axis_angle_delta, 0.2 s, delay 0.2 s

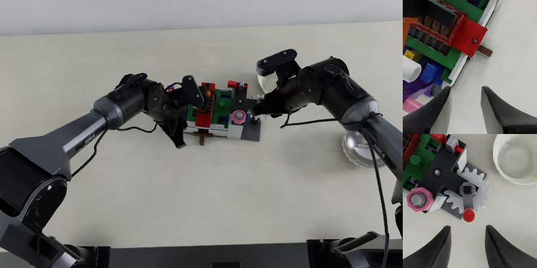R 330 -167 191, 31 13 -94, 37 -93 0, 32. L 322 63 124, 17 -24 -96, -94 -34 -9, 28. Camera -17 -1 830, 40 1 -92, -2 -100 -2

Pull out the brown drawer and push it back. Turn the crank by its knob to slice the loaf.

right gripper: 3.2
left position: -1.5 -1.0 -1.9; rotation: 0.47 -0.37 -0.80 39.2; gripper: 2.7
